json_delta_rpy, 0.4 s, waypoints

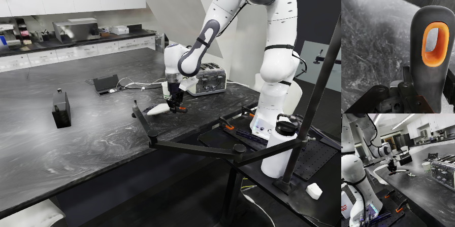R 305 -352 117, -1 11 -99, 94 34 2, 34. Camera 941 449 710, -51 -69 -52, -80 60 0

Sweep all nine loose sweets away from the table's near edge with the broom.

{"arm": {"position": {"x": 57.7, "y": -9.2, "z": -37.0}, "rotation": {"roll": -9.7, "pitch": -2.7, "yaw": 3.3}, "grip": 0.00}}
